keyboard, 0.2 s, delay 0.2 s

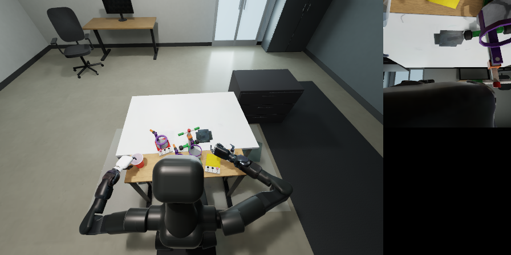R 171 909 568, -15 57 81, -99 -3 -16, 52, tips -55 86 167, -60 155 180, -50 91 113, -69 94 108, -86 95 101. L -429 1034 494, 8 97 22, 34 -23 91, 44, tips -5 113 152, -4 179 160, 16 107 102, 27 112 103, 43 113 105. Camera 1141, 0 78 63, 100 0 0

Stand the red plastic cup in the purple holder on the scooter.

R> z5 L> a1 x42 thumb 0 6 -2 index 0 -12 -2
